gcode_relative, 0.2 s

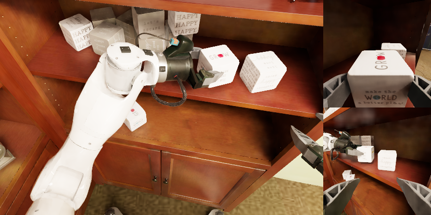R 322 -289 359, 87 46 -18, 47 -88 0, 83. L 510 -117 360, 33 -92 -23, -94 -33 0, 76. Camera 69 20 752, 60 1 -80, 1 -100 0

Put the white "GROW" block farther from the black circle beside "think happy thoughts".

T1 G91 G1 X0.0 Y0.0 Z0.0 A0.0 B0.0 C0.0 S84.0
T2 G91 G1 X-0.1 Y-1.5 Z-3.0 A0.0 B0.0 C0.0 S60.1
